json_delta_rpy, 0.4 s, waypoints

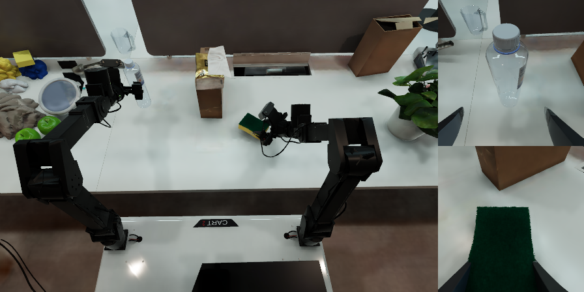R 394 -180 51, 48 66 -57, 80 -59 -2, 58. L 485 303 190, 85 -6 -53, -7 -100 0, 84. Camera -156 -20 835, 51 -1 -86, -2 -100 0

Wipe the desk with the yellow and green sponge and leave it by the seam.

{"right": {"position": {"x": -24.9, "y": 53.8, "z": -0.8}, "rotation": {"roll": -0.4, "pitch": -0.9, "yaw": -3.2}, "grip": 0.50}, "left": {"position": {"x": 0.1, "y": 0.0, "z": 0.2}, "rotation": {"roll": 0.0, "pitch": -0.1, "yaw": 0.0}, "grip": 1.00}}
